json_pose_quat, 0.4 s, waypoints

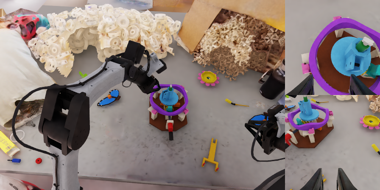R 296 -324 196, 69 60 -41, 65 -76 0, 19. L 467 7 156, 38 -56 -74, -79 -61 5, 44. Camera -66 -12 752, 62 8 -78, 13 -99 0
{"right": {"position": [0.296, -0.324, 0.196], "rotation": [0.190, -0.788, -0.292, -0.507], "gripper": 0.019}, "left": {"position": [0.467, 0.007, 0.156], "rotation": [0.180, 0.840, -0.403, 0.315], "gripper": 0.044}}

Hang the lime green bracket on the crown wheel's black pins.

{"right": {"rotation": [0.190, -0.788, -0.292, -0.508]}, "left": {"position": [0.501, 0.067, 0.136], "rotation": [0.116, 0.921, -0.241, 0.283], "gripper": 0.045}}
